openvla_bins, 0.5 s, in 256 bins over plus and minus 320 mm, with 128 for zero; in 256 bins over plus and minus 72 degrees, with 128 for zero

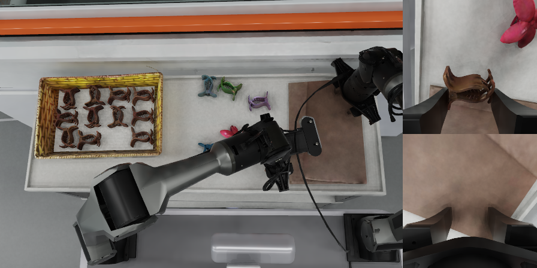R 346 -81 928, 7 21 98, -46 -86 22, 51. L 169 49 867, 26 17 95, -20 -95 22, 50. Camera 846, -9 -25 -96

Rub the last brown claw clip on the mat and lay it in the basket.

128 128 128 128 128 128 148 157 107 133 127 157 84 22
